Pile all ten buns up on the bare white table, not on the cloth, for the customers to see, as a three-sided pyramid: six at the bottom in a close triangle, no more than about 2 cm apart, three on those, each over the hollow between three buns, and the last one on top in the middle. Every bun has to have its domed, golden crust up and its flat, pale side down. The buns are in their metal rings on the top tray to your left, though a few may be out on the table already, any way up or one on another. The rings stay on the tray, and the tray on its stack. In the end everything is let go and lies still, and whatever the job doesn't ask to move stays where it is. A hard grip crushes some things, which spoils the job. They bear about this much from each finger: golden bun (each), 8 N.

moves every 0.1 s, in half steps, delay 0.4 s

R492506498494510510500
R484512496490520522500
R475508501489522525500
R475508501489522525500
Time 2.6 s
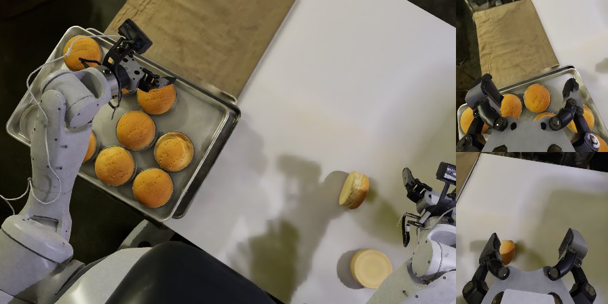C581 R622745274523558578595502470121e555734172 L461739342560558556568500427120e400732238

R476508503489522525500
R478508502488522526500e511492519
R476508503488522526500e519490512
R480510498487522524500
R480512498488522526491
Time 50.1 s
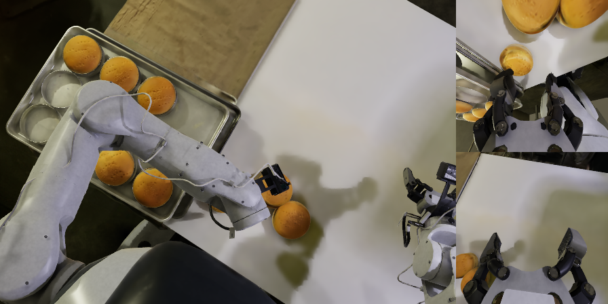C581 R622745274523558578595501470119e598667157 L508770256500600500543500410056e442689295

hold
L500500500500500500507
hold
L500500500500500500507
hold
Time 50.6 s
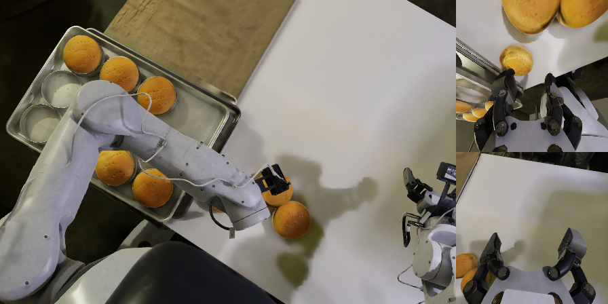C581 R622745274523558578595501470119e598667157 L508770256500600500543500410052e442689295

L500500500500500500507
hold
L500500500500500500507
hold
L500500500500500500507
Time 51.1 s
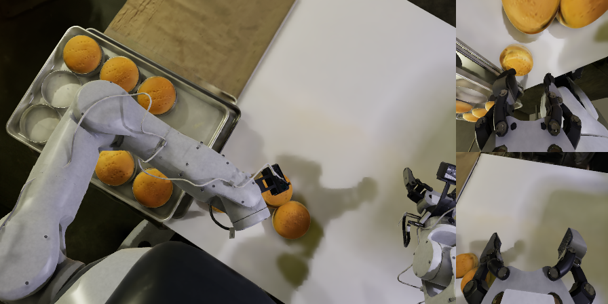C581 R622745274523558578595501470119e598667157 L508770256500600500543500410048e442689295

hold
L500500500500500500507
hold
L500500500500500500507
hold
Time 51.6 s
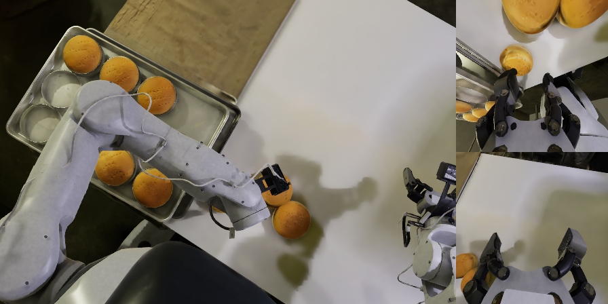C581 R622745274523558578595501470119e598667157 L508770256500600500543500410044e442689295

L500500500500500500507
hold
L500500500500500500507
hold
L500500500500500500507
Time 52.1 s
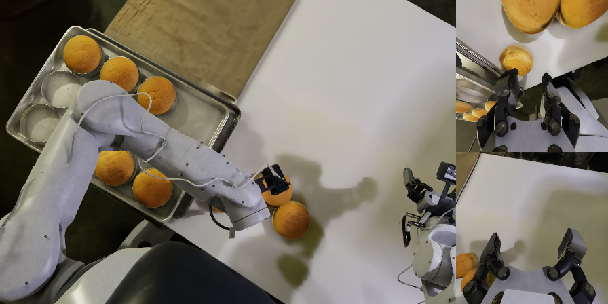C581 R622745274523558578595501470119e598667157 L508770256500600500543500410040e442689295

hold
L500500500500500500507
hold
L500500500500500500507
hold
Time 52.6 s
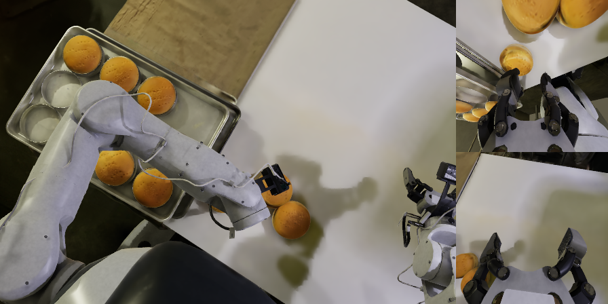C581 R622745274523558578595501470119e598667157 L508770256500600500543500410036e442689295

L500500500500500500507
hold
L500500500500500500507
hold
L500500500500500500507
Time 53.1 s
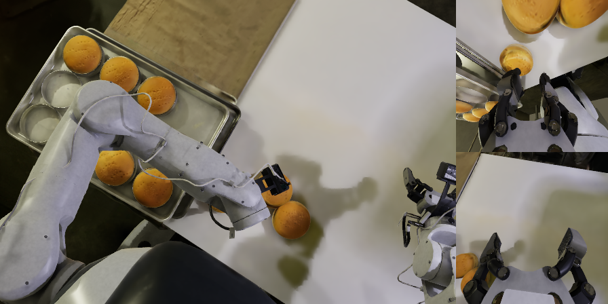C581 R622745274523558578595501470119e598667157 L508770256500600500543500410032e442689295

hold
L500500500500500500507
hold
L500500500500500500507
hold
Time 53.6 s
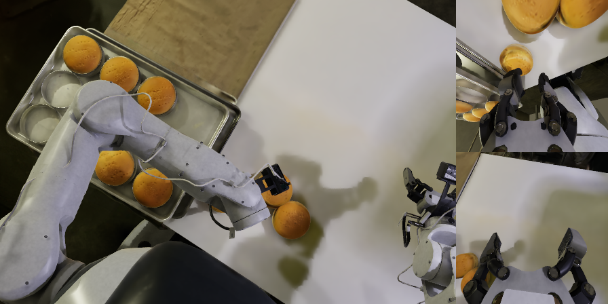C581 R622745274523558578595501470119e598667157 L508770256500600500543500410028e442689295

L500500500500500500507
hold
L500500500500500500507
hold
L500500500500500500507
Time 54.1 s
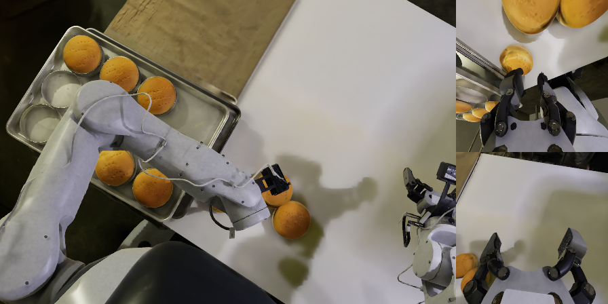C581 R622745274523558578595501470119e598667157 L508770256500600500543500410024e442689295

hold
L500500500500500500507
hold
L500500500500500500507
hold
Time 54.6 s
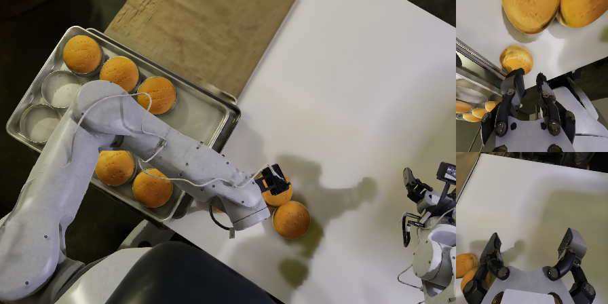C581 R622745274523558578595501470119e598667157 L508770256500600500543500410020e442689295

L500500500500500500507
hold
L500500500500500500507
hold
L500500500500500500507
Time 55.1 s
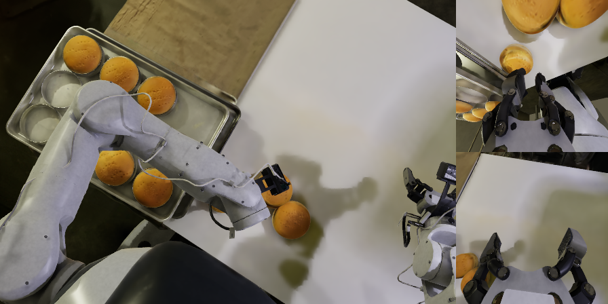C581 R622745274523558578595501470119e598667157 L508770256500600500543500410016e442689295

hold
L500500500500500500507
hold
L500500500500500500507
hold
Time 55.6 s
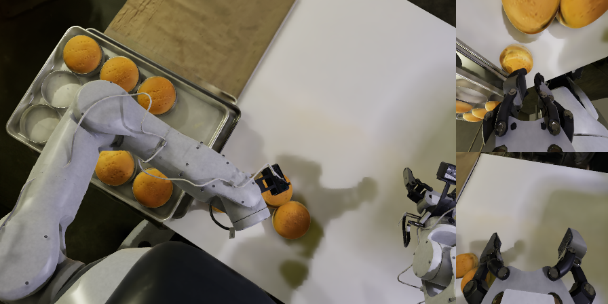C581 R622745274523558578595501470119e598667157 L508770256500600500543500410012e442689295

L500500500500500500507
hold
L500500500500500500507
hold
L500500500500500500507
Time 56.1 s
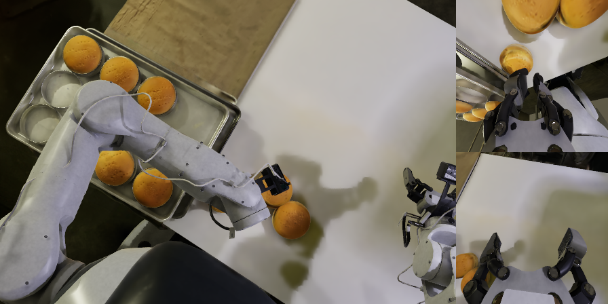C581 R622745274523558578595501470119e598667157 L508770256500600500543500410008e442689295

hold
L500500500500500500507
hold
L500500500500500500507
hold
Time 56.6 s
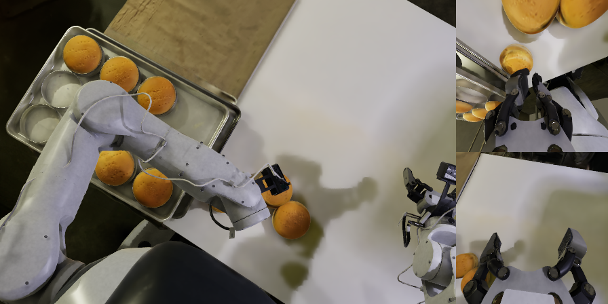C581 R622745274523558578595501470119e598667157 L508770256500600500543500410004e442689295

L500500500500500500507
hold
hold
L493504504500516500540
L486510511500530500540
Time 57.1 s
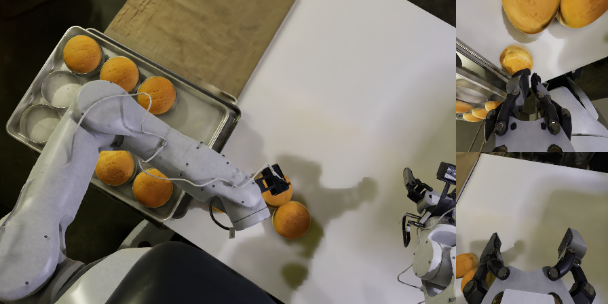C581 R622745274523558578595501470119e598667157 L508770256500600500543500410000e442689295

L479512520502534499540
L479512520503534501540
L478512518501534502540
L478510518500534500540
L479510520502534499537e492472510
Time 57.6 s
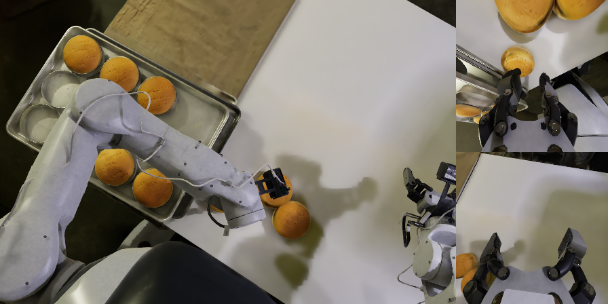C581 R622745274523558578595501470119e598667157 L506772256500600499530499404038e441688295

L480512517503534501524e496472509
L479514520501534502510
L479516520501534502500
L484518516503524501500
L492518510502512499500
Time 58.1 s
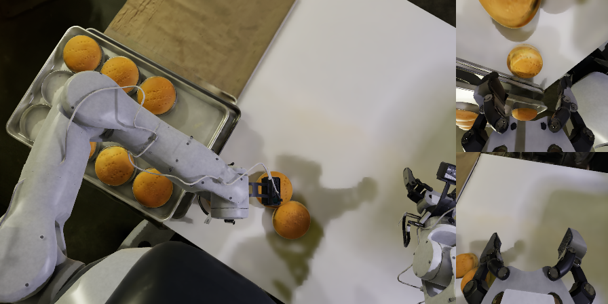C581 R622745274523558578595501470119e598667157 L501775260500600499494499400111e438683298

L494518506500506500500
L494516506500506500500
L493516504500506500500
L495514503
L495516503
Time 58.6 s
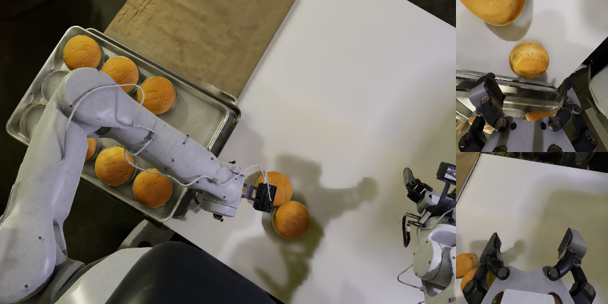C581 R622745274523558578595501470119e598667157 L499779262500600500475500403112e438681298

L497514502501502502500
L496508500
hold
hold
hold
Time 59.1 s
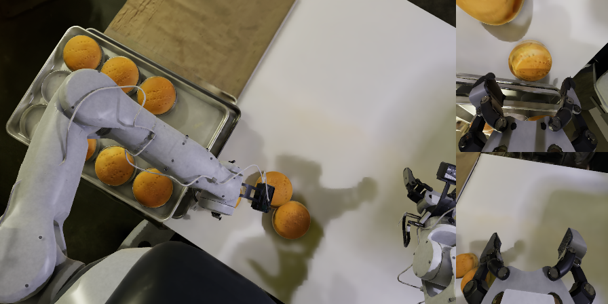C581 R622745274523558578595501470119e598667157 L498782263500600500472500404112e437682298

L498524501
L498540504
L497542502
L498528501
L500522500
L500522500
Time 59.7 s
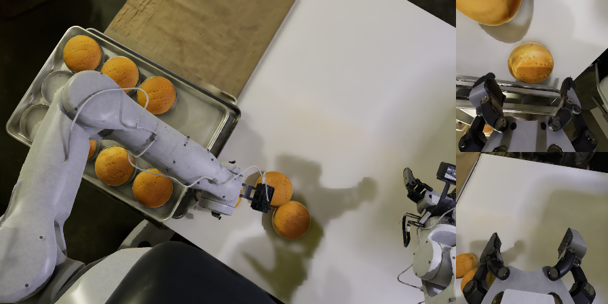C581 R622745274523558578595501470119e598667157 L498786264500600500471500404112e438684297

L499520498
L499518498
L502516499
L500510500
L499508498500500500495
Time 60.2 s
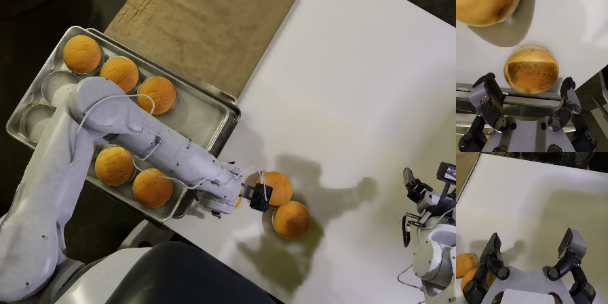C581 R622745274523558578595501470119e598667157 L497792264500600500472500404112e439687296

L502512499500500500495
L502512499500500500495
L500508500499500498495e493512497
L499502498499500498495e492510498
L499500498498498501495
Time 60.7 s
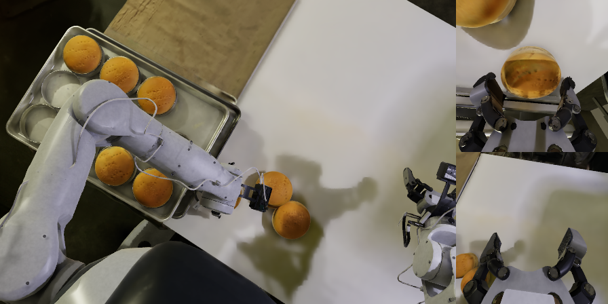C581 R622745274523558578595501470119e598667157 L497795264500600500472500404108e439689295

L500500500498500501495
L501500502500500500495
L503498501500500500495
L502498499500500500495
L500500500500500500495
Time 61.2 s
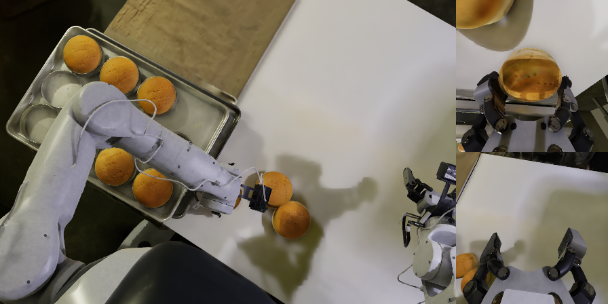C581 R622745274523558578595501470119e598667157 L497796264500600500471500404101e439690295

L500500500500500500495
L500500500500500500495
L500500500500500500495
L500500500500500500495
L500500500500500500495
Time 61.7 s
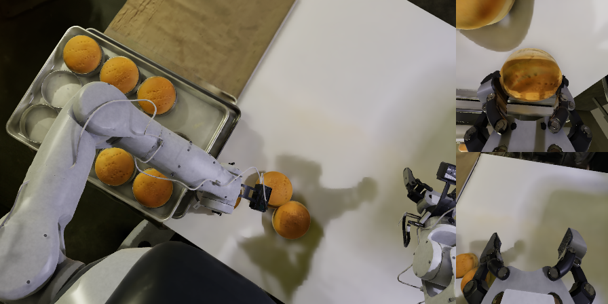C581 R622745274523558578595501470119e598667157 L498796264500600500472500404092e439690295

L500500500500500500509
hold
hold
hold
hold
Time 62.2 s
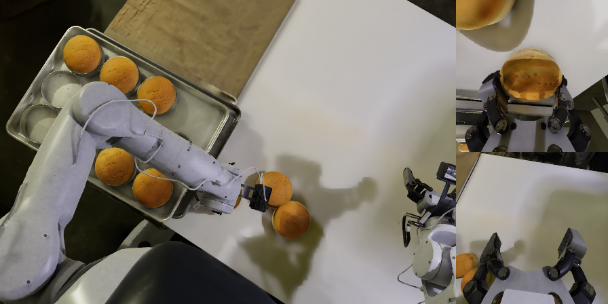C581 R622745274523558578595501470119e598667157 L498796264500600500472500404089e439690295

L499486498500500500507
L500472496
L497464476
L493466457
L494480466
L498496469
L496504465
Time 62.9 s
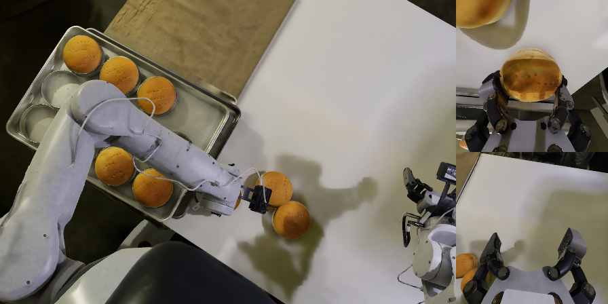C581 R622745274523558578595501470119e598667157 L497793262500600500472500404089e439689295

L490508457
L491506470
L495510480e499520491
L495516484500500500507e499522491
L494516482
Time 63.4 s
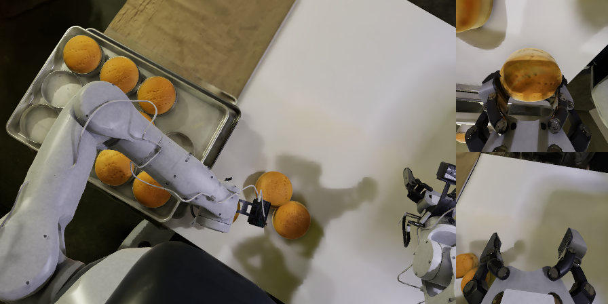C581 R622745274523558578595501470119e598667157 L496790252500600500472500404088e440690295

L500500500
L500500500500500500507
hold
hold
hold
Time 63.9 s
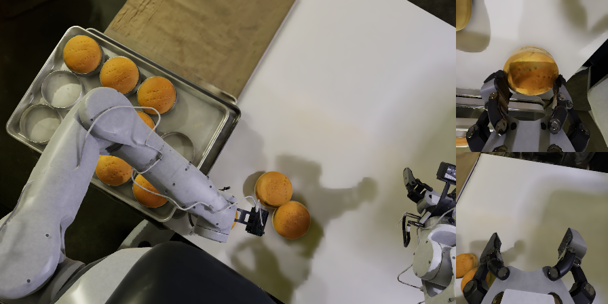C581 R622745274523558578595501470119e598667157 L495792249500600500472500404085e441693293

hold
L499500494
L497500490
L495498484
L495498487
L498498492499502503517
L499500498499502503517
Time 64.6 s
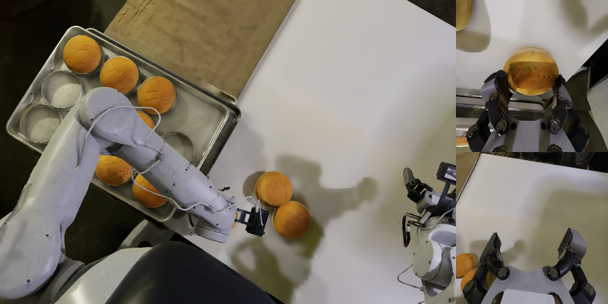C581 R622745274523558578595501470119e598667157 L495792249501600500472500404084e441693293

L500500500500500500511
hold
hold
hold
hold
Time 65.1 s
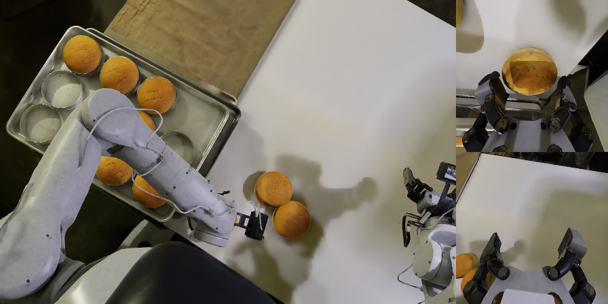C581 R622745274523558578595501470119e598667157 L494792247500600500471500404099e441693293

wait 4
L495474503
L489446504501496502500
L486434511501492502500
L482436513501492502500
L472442519499490503500
L467444520499488503500
L459454525502486503500
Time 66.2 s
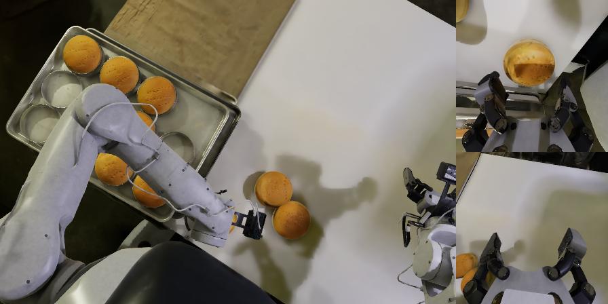C581 R622745274523558578595501470119e598667157 L492784247498600500474499403100e438690295

L454460525500484504500e461456516
L446472527501482506500e455456515
L444478536504480507500
L439484530500480507500
L440486529500480507500
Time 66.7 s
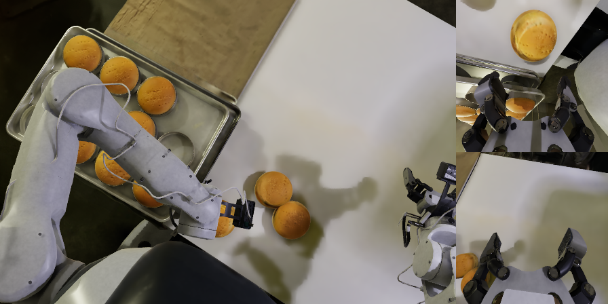C581 R622745274523558578595501470119e598667157 L483773251495600499484498401100e430683299

L440486529500480507500
L440486529502480508500e444468496
L462492518501488506500e472472500
L471492517502490503500
L467490520502488503500
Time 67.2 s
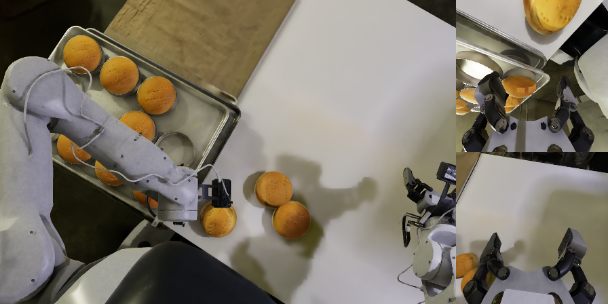C581 R622745274523558578595501470119e598667157 L467767259489599497504498400100e415675301

L464492517500488504500
L476494510499494503500
L480494510499494503500
L482494509499494503500e489480497
L482496509499494503500e492478498
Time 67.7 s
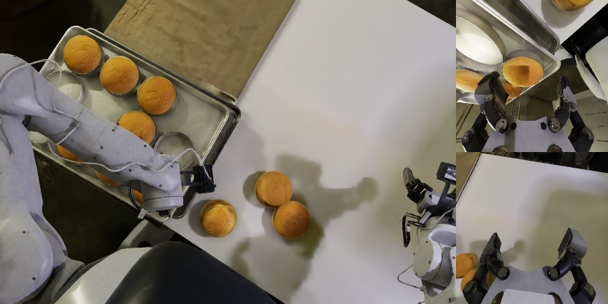C581 R622745274523558578595501470119e598667157 L458765264486599497516499401100e405670300

L486496511
L486496508501496502500
L491498505
L491498505501496502500
L490496506
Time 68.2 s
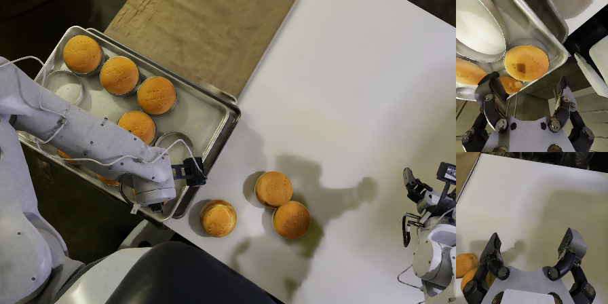C581 R622745274523558578595501470119e598667157 L453764265484599495520499402100e401667299

L490496506
L493498504e503488501
Le507488503
hold
hold
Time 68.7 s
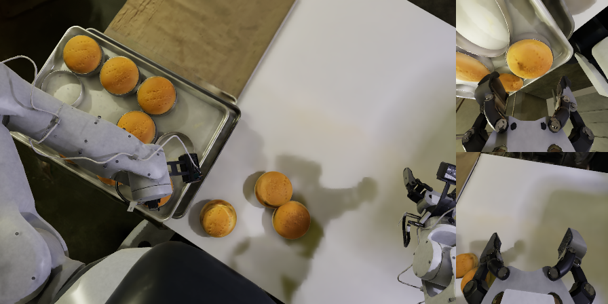C581 R622745274523558578595501470119e598667157 L451764267484599496523499403100e399666298

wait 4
L502516499
L504530500
L501528497
L499524498
L497522499
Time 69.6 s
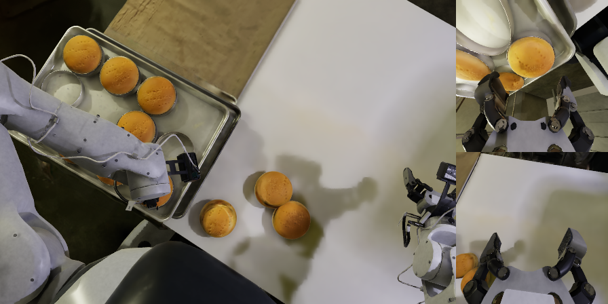C581 R622745274523558578595501470119e598667157 L451764267484599496522500403100e399664298

L497520499
L497518499
L497516499
L497512499
L499512498
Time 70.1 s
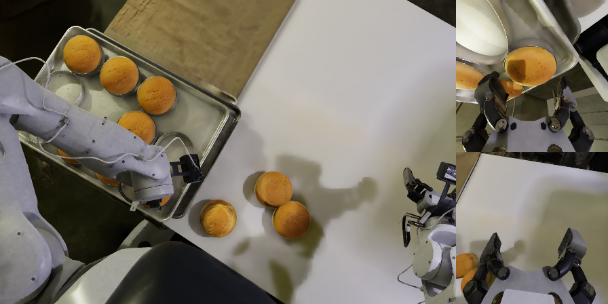C581 R622745274523558578595501470119e598667157 L452770267484599496522500403100e402667299

L500514500
L497512499
L497508499501498502495
L497504499501498502495
L497502499500500500495
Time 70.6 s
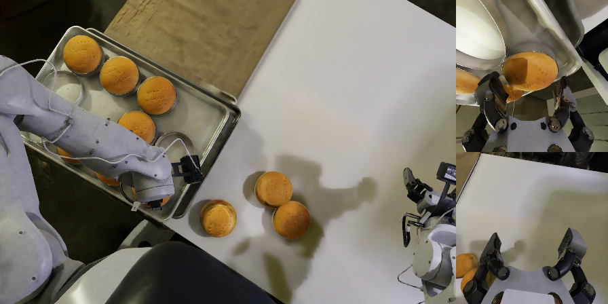C581 R622745274523558578595501470119e598667157 L452773267484599496522500403100e403669299

L497502499498500501495
L497502499498498501495
L498500501500498500495
L501500502500500500495
L502500499500500500495
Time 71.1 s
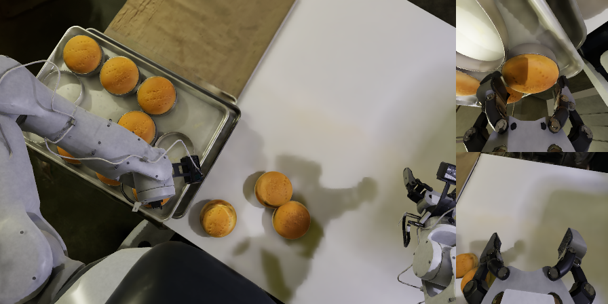C581 R622745274523558578595501470119e598667157 L452774267483599496523500403094e403670299

L500500500500500500495
L500500500500500500495
L500500500500500500495
L500500500500500500495
L500500500500500500509
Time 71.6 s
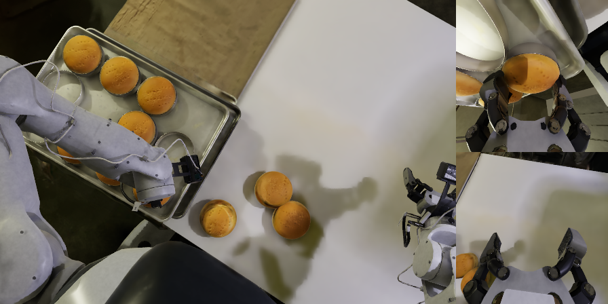C581 R622745274523558578595501470119e598667157 L451774267483598496523500403086e403670299

hold
hold
hold
L500486500500500500507
L500472500
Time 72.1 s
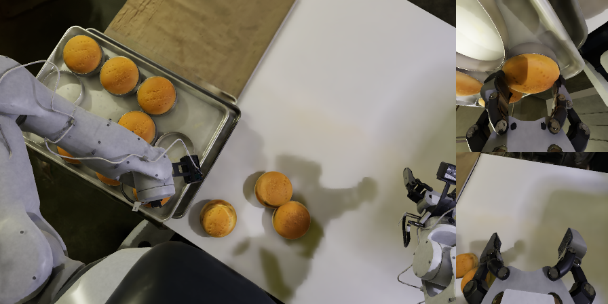C581 R622745274523558578595501470119e598667157 L451774267483598496523500403085e403670299

L504466502
L504466502
L502480503
L502492503
hold
hold
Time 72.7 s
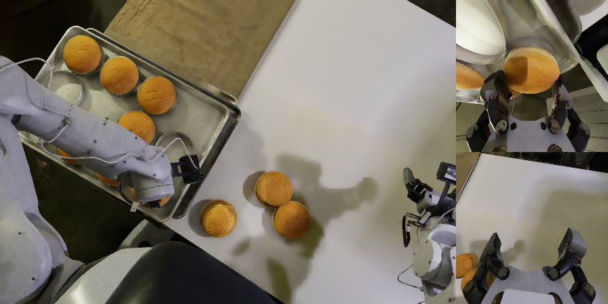C581 R622745274523558578595501470119e598667157 L451769266483598495523499403085e402667299

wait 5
L506488499
L512476497
L539476491502496499500
L558480484500494500500
L568490481499496498500
L569500480499496498500
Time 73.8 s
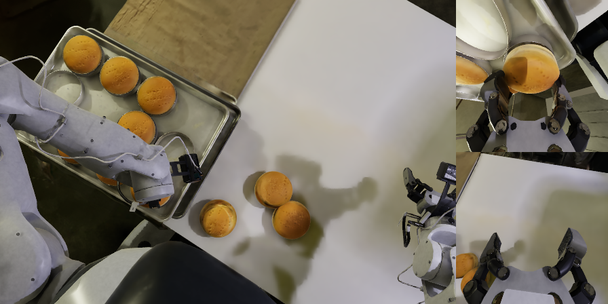C581 R622745274523558578595501470119e598667157 L452765266483598495524500403085e403666299

L570504477500494500500
L570504477500494500500
L568502478500494500500
L568502478500494500500
L570506477499494498500
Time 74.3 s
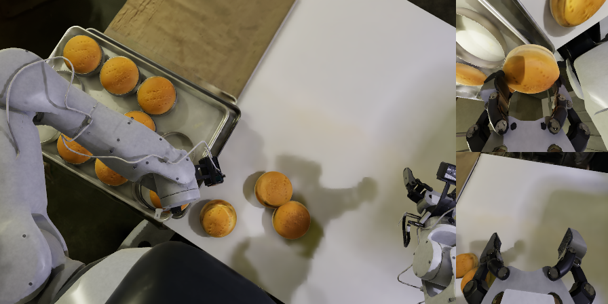C581 R622745274523558578595501470119e598667157 L468763262483598495530500405085e417668301

L569508475499494498500
L567512476500494500500e571510486
L566518477500494500500e571510483
L565524484502494499500
L563528481500492500500
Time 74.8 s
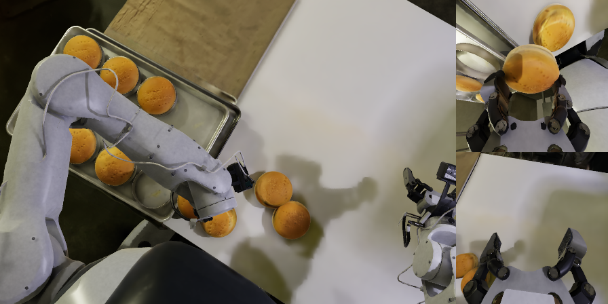C581 R622745274523558578595501470119e598667157 L484763257484598494536500407085e432673301

L563530476498494501500
L564530478500494500500
L564530478500494500500
L563530476499494498500
L558538477499494498500
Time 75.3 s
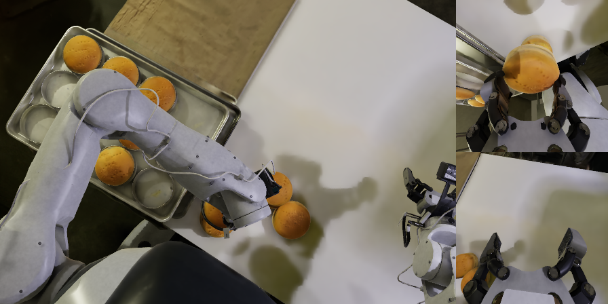C581 R622745274523558578595501470119e598667157 L501768252484598493542500409085e449678295

L550546479498494501500
L530532487
L512534493
L507542496e513516483
L503544493
